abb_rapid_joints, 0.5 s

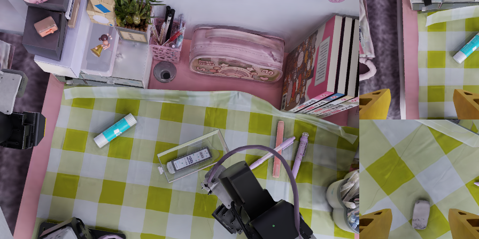R joints 41 59 38 -54 -2 -14, 141 -94 76, 15 20 -97, 82 -57 1, 53. L joints 34 74 79 -80 11 33, 224 342 222, 32 -1 -95, -1 -100 1, 60. Camera 106 16 955, 22 3 -97, 14 -99 0
T_ROB_R: MoveAbsJ [41.3,59.4,37.9,-54.3,-2.4,-13.6], vmax, fine, tool0;
T_ROB_R: g_MoveTo 53.0;
T_ROB_L: MoveAbsJ [33.5,74.0,79.5,-80.3,11.0,32.7], vmax, fine, tool0;
T_ROB_L: g_MoveTo 59.9;

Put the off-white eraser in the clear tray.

T_ROB_R: MoveAbsJ [40.9,54.0,33.8,-56.3,0.0,-6.3], vmax, fine, tool0;
T_ROB_R: g_MoveTo 54.7;
T_ROB_L: g_MoveTo 59.3;
